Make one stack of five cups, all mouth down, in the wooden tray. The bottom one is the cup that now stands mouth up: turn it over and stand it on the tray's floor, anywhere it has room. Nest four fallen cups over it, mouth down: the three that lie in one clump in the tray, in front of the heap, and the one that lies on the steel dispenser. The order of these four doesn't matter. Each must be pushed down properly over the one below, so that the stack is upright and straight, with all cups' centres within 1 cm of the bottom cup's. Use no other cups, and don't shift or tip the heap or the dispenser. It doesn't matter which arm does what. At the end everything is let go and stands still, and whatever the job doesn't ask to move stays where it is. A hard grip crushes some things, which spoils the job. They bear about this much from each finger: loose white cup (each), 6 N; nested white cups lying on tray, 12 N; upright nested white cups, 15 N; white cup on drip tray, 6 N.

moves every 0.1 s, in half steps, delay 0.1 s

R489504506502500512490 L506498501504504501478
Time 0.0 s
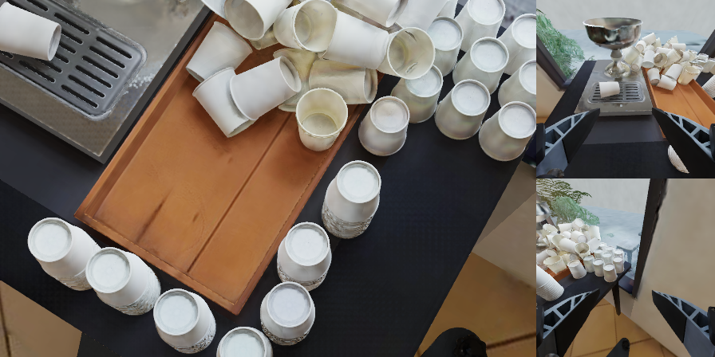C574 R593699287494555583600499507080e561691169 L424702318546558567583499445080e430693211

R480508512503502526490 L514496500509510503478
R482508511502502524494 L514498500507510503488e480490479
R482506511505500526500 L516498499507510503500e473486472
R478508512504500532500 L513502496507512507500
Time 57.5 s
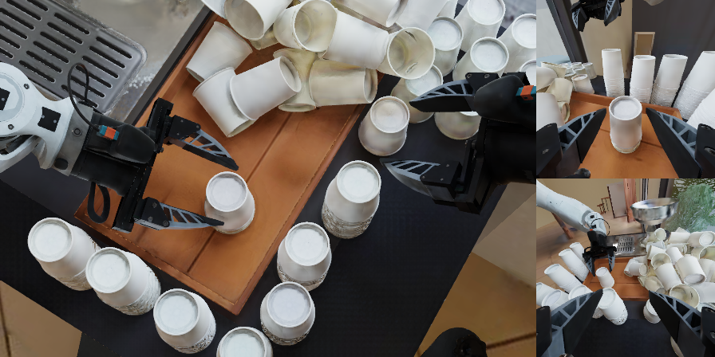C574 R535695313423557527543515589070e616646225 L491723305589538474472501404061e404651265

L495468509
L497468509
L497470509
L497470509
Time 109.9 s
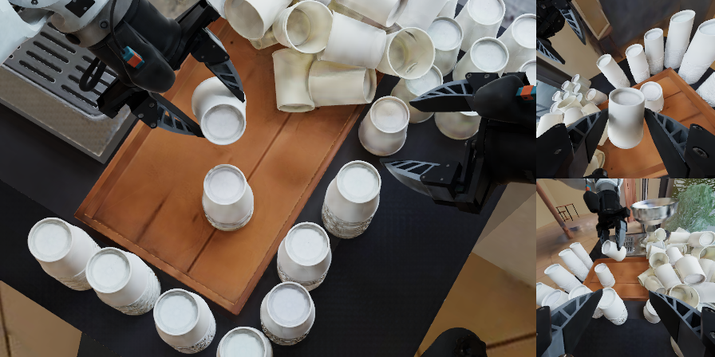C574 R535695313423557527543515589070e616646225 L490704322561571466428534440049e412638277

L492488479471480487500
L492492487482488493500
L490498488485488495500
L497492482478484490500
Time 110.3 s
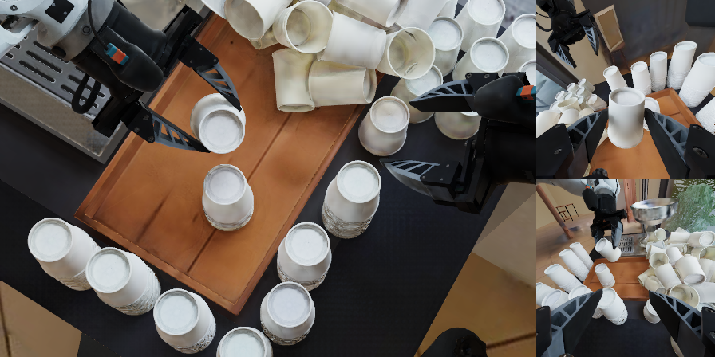C574 R535695313423557527543515589070e616646225 L491702318570560462437528427049e410639275

L493498483480486491500
L493502483485488495500e486496488
L495500483482488493500e486494488
L493502481483488495500
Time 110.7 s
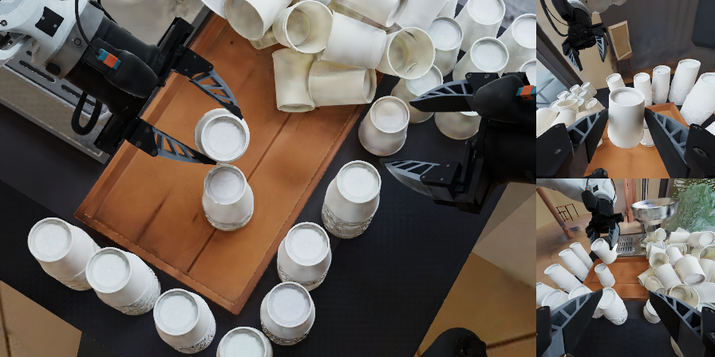C574 R535695313423557527543515589070e616646225 L491701314578549461446521419049e408640273

L492502489489490496500
L494504489489492496500
L496504489487492496500
L494506487487492496500
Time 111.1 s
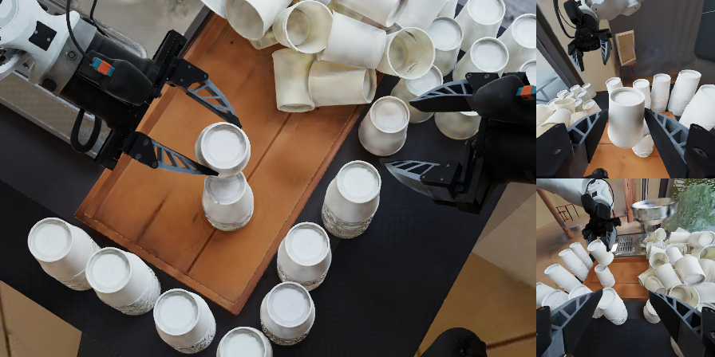C574 R535695313423557527543515589070e616646225 L492702311582543461451515414049e406641271

L492506489489492496500
L492504491491492497500
L495504493491492497500
L495502495496496499500
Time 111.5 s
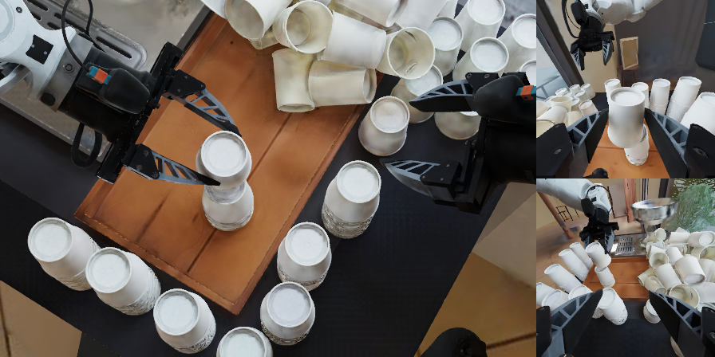C574 R535695313423557527543515589070e616646225 L492702309584538462456510411049e405642270

L493504495496496499500
L493504497494494499500
L493506495491494497500
L495504493491494497500
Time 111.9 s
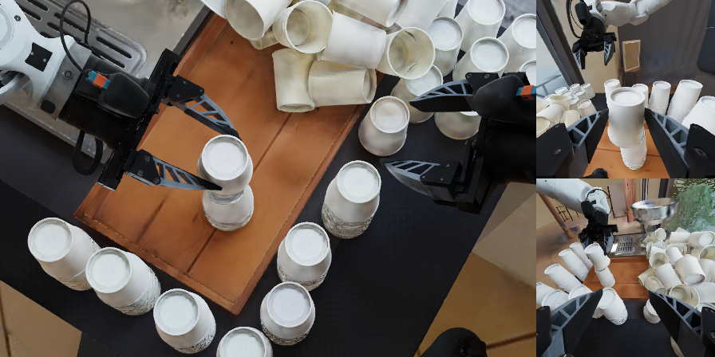C574 R535695313423557527543515589070e616646225 L492703308586535463458507409049e405643269

L493506493494494499500
L493506493494492499500
L493506493491494497500
L493506493491494497500
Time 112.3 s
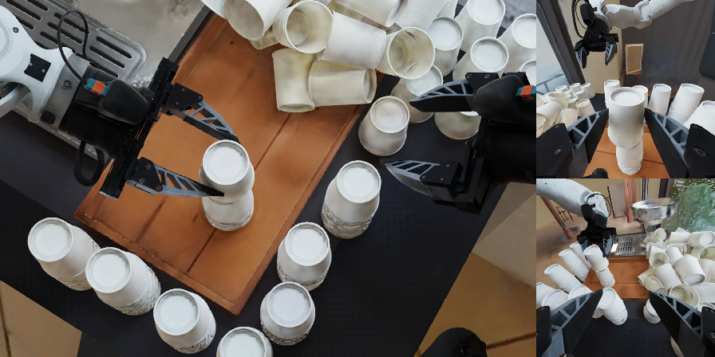C574 R535695313423557527543515589070e616646225 L492704307588532464461503408049e404644268

L495506497494494499500
L495502497
L494500499
L492500501
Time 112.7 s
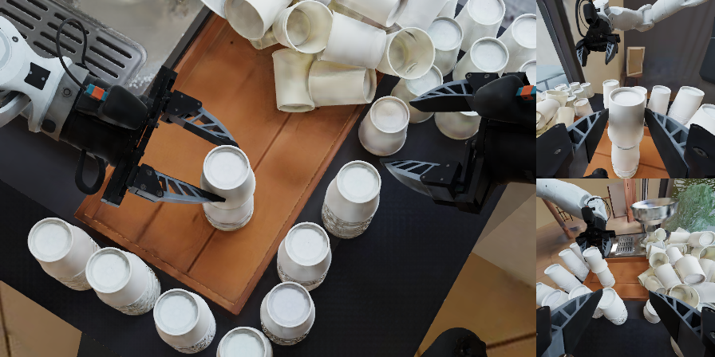C574 R535695313423557527543515589070e616646225 L492705306589530465463500407049e404644268

L492500501
L492500501
L496500501
hold
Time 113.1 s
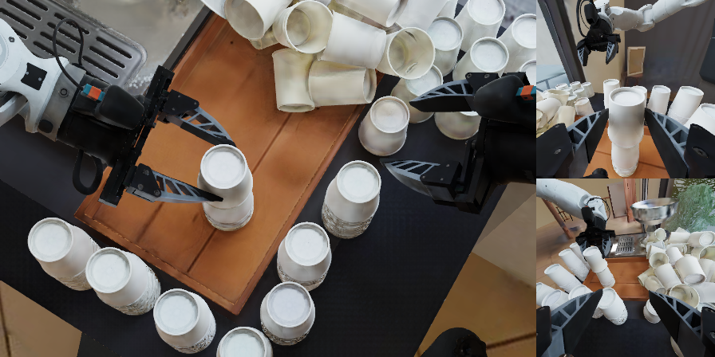C574 R535695313423557527543515589070e616646225 L492705306589530466464499407049e403644267

hold
L498512502498500498500
L498524502
L504520499
L508516497
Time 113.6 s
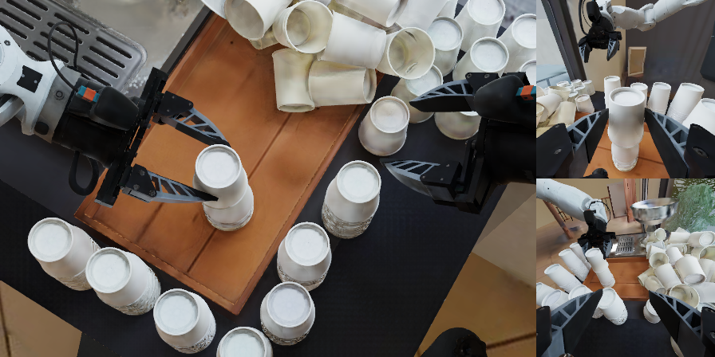C574 R535695313423557527543515589070e616646225 L490708306589529466465499406049e404646268

L508520499
L508526497
L508524497
L508514499
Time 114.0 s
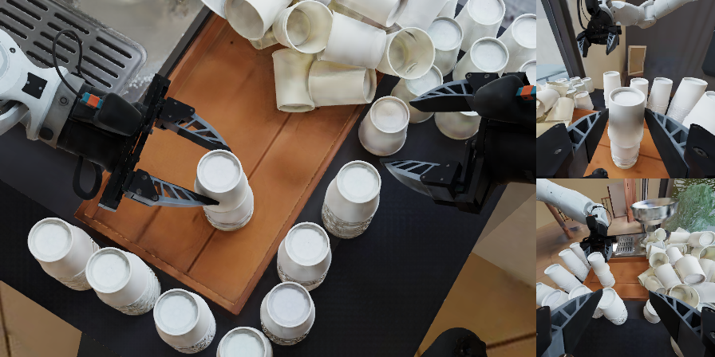C574 R535695313423557527543515589070e616646225 L490712306589529466465499406049e406647268

L508512499
L508514499
L508516497
L508516497
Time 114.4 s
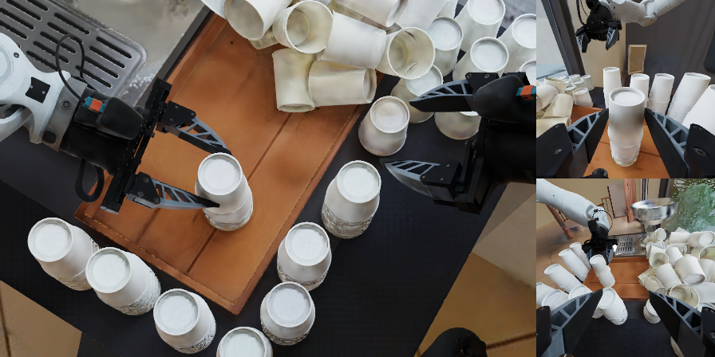C574 R535695313423557527543515589070e616646225 L490715306589529466465499406049e407649269

L508514497
L508512497
L508510499
L508510499
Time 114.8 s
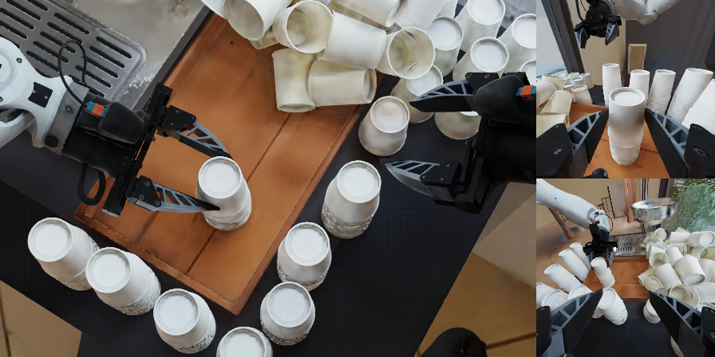C574 R535695313423557527543515589070e616646225 L490717306589529466465499406049e408650269

L508508499
L508508497
L509508496
L509510496
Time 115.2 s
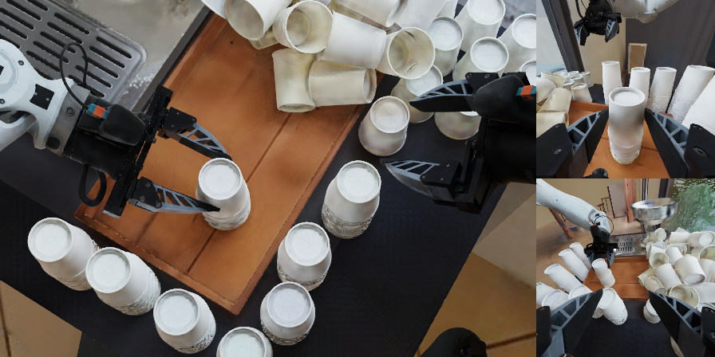C574 R535695313423557527543515589070e616646225 L490719306589529466465499406049e409651270

L508510499
L508510499
L508508499
L508508497
